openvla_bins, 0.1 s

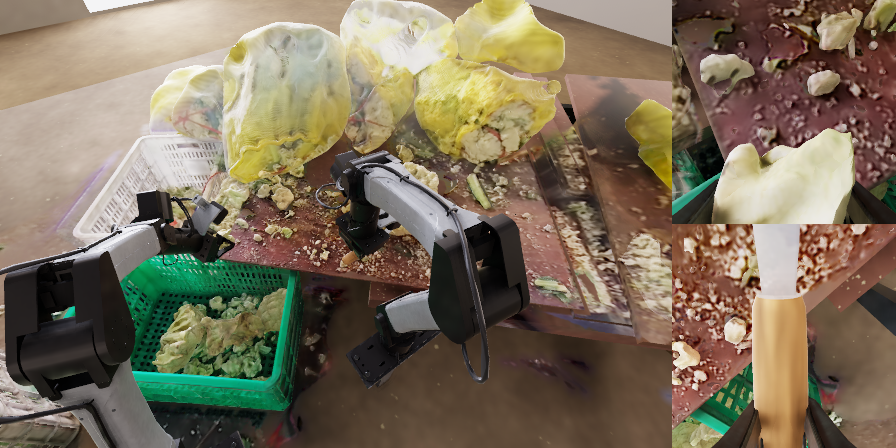R 51 61 705, -2 60 80, 62 64 -46, 21. L -289 41 791, 40 3 91, 82 42 -38, 52. Camera 1042, 1 -62 -78

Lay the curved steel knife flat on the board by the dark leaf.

124 123 141 126 113 107 44 116 143 116 120 111 122 121
